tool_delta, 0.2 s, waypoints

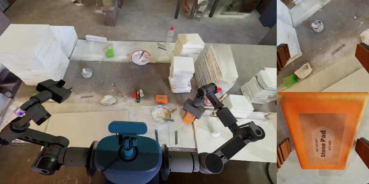R 404 1035 434, 4 99 -13, 72 -12 -68, 68. L -428 713 492, 3 64 77, 83 41 -38, 68. Camera 1084, 1 85 53, 100 -1 0

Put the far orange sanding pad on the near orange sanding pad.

R501499514500500500500 L500500500
